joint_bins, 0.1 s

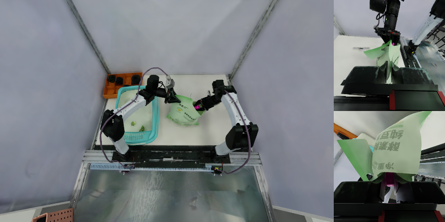R joints 5 88 81 -73 -34 67, 272 -162 226, 11 57 -81, -84 -39 -39, 20. L joints -32 100 81 0 65 9, 302 -58 279, -14 -98 -14, -98 12 16, 10. Camera -162 -7 970, 49 3 -87, 2 -100 -3

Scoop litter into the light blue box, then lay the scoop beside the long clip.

128 128 127 130 127 105 0 128 128 128 129 128 127 1
